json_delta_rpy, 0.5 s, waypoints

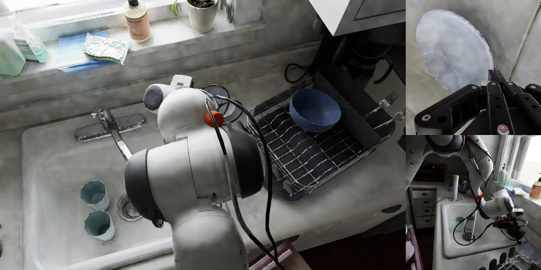R 601 -328 39, 18 -56 -81, 15 83 -54, 3. Camera 53 27 993, 41 -27 -87, -55 -83 0

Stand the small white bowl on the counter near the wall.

{"arm": {"position": {"x": 0.0, "y": -7.2, "z": 0.0}, "rotation": {"roll": -0.7, "pitch": 0.1, "yaw": -0.3}, "grip": 0.28}}
